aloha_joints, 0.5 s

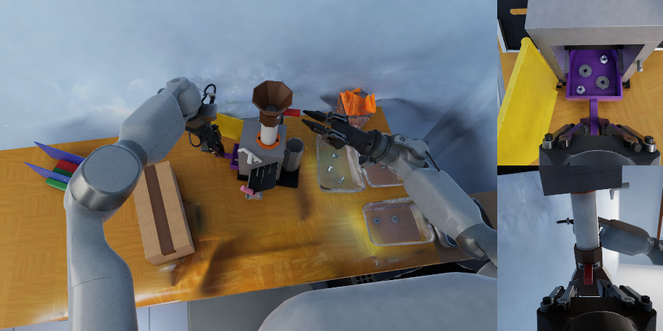R joints -28 36 -18 67 -94 -21 69, 558 -170 296, 33 88 35, -94 31 10, 29. L joints 154 82 -82 -36 -48 -3 64, 618 51 38, -9 -33 -94, -96 28 0, 12. Camera 103 34 990, 44 -6 -90, -13 -99 0
[2.686, 1.425, -1.430, -0.637, -0.838, -0.051, 1.110, 0.13, -0.490, 0.634, -0.319, 1.171, -1.647, -0.364, 1.207, 0.32]

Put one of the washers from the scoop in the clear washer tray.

[2.693, 1.372, -1.424, -0.542, -0.833, -0.161, 1.187, 0.00, -0.732, 0.267, -0.319, 1.652, -1.361, -0.182, 0.757, 0.33]
